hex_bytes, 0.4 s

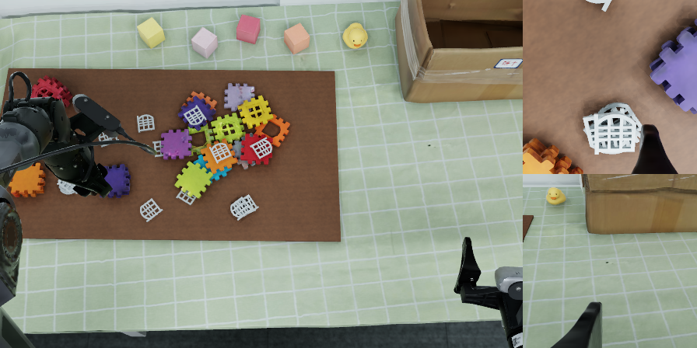R 333 791 180, 6 39 92, 100 -5 -4, 100. L -284 910 323, 1 100 -1, 78 -1 -62, 38. Camera 971, 0 94 34, 100 0 0

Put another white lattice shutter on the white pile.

8008008008008008000008B69ED7FE80F7F78FA928
